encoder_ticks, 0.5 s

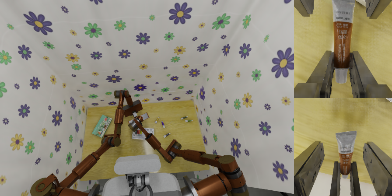R joints -35 115 70 -89 164 -102 16, 460 23 92, 29 11 -95, -39 92 -1, 31. L joints -4 112 50 45 30 -112 -34, 501 43 78, -28 -13 -95, -39 92 -1, 11. Camera 75 -36 1255, 45 -3 -89, -8 -100 -1
1652,3356,2842,1034,3915,893,2233,31,2008,3323,2615,2565,2390,778,1663,11

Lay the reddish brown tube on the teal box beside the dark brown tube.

1659,3356,2829,1021,3913,875,2244,31,2008,3321,2616,2565,2391,776,1670,6
